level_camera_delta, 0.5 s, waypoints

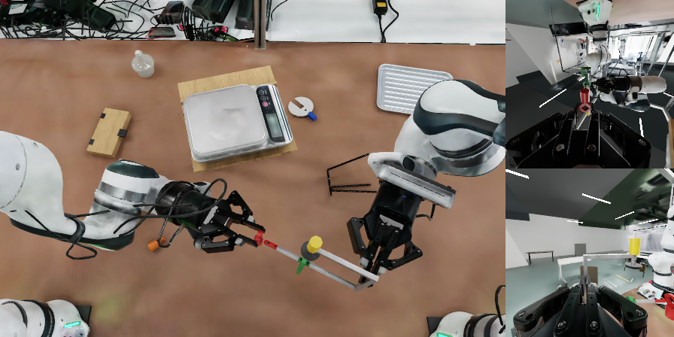R 184 614 83, -47 0 -88, -88 1 47, 8. L -2 669 169, 83 -34 -44, 46 0 89, 26. Camera 1023, -1 91 42, 100 1 0

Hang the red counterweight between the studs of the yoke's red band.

R500500500500500500492 L515499490499500499474
